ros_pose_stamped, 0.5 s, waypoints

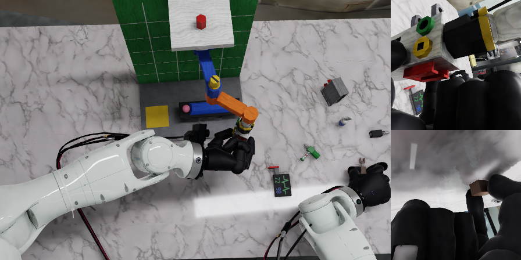R 387 -491 14, 75 -6 -65, 6 100 -1, 12, tips -11 -144 194, 1 -154 181, -30 -137 94, -13 -136 82, 2 -128 80. L 437 -138 177, 82 -33 -46, -38 -92 -2, 33, tips -36 144 188, -25 178 183, -29 139 86, -18 136 76, 1 130 70. Camera 165 -24 1124, 29 0 -96, -2 -100 0
right_pose: {position: {x: 0.3867, y: -0.4909, z: 0.0142}, orientation: {x: 0.026, y: 0.909, z: -0.019, w: 0.416}}
right_gripper: {position: 0.0125}
right_thumb: {thumb_x: -0.0106, thumb_y: -0.1445, thumb_z: 0.1936}
right_index: {index_x: 0.0009, index_y: -0.1543, index_z: 0.1807}
right_middle: {middle_x: -0.0297, middle_y: -0.1375, middle_z: 0.0945}
right_ring: {ring_x: -0.0133, ring_y: -0.1362, ring_z: 0.0825}
right_little: {little_x: 0.0019, little_y: -0.1284, little_z: 0.0802}
left_pose: {position: {x: 0.4373, y: -0.1378, z: 0.1768}, orientation: {x: 0.837, y: -0.170, z: 0.512, w: 0.095}}
left_gripper: {position: 0.0332}
left_thumb: {thumb_x: -0.0356, thumb_y: 0.1440, thumb_z: 0.1881}
left_index: {index_x: -0.0248, index_y: 0.1778, index_z: 0.1832}
left_middle: {middle_x: -0.0289, middle_y: 0.1388, middle_z: 0.0855}
left_ring: {ring_x: -0.0179, ring_y: 0.1357, ring_z: 0.0756}
left_little: {little_x: 0.0010, little_y: 0.1302, little_z: 0.0696}

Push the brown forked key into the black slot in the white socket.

right_pose: {position: {x: 0.3854, y: -0.4917, z: 0.0129}, orientation: {x: 0.028, y: 0.909, z: -0.019, w: 0.415}}
right_gripper: {position: 0.0000}
right_thumb: {thumb_x: -0.0107, thumb_y: -0.1446, thumb_z: 0.1936}
right_index: {index_x: 0.0009, index_y: -0.1544, index_z: 0.1808}
left_pose: {position: {x: 0.4479, y: -0.1489, z: 0.1785}, orientation: {x: 0.836, y: -0.171, z: 0.513, w: 0.096}}
left_gripper: {position: 0.0000}
left_thumb: {thumb_x: -0.0359, thumb_y: 0.1443, thumb_z: 0.1880}
left_index: {index_x: -0.0249, index_y: 0.1780, index_z: 0.1832}
